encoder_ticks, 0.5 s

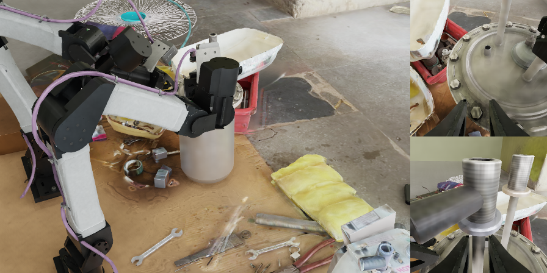R joints 11 87 54 25 -65 -10, 355 32 299, 24 97 -6, 97 -24 5, 17. L joints -41 65 56 -36 -43 -35, 299 78 258, 84 18 -52, 21 -98 0, 20. Camera -86 -905 859, 35 74 -58, 90 -44 0
2171,3043,2667,2329,1309,1929,17,1577,2790,2681,1635,1554,1647,20

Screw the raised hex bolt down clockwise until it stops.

2171,3063,2653,2287,1329,1917,0,1583,2792,2675,1634,1568,1657,19
